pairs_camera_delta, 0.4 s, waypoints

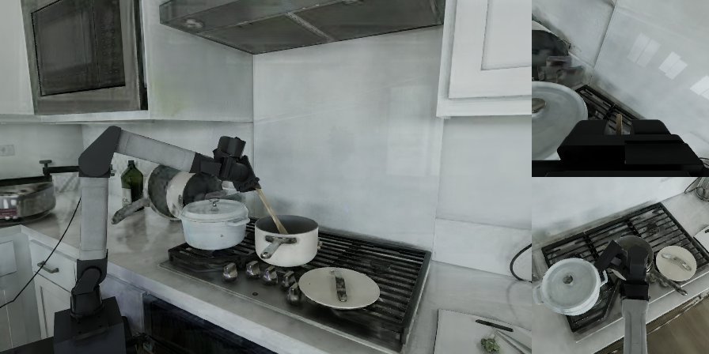R -27 35 1010, 37 7 93, 84 -44 -30, 6. Camera 461, 0 -99 -16

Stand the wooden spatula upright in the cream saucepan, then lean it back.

position x=-37 y=+29 z=+19 rotation rx=-6.9 ry=+3.6 rz=-14.5 grip=-6
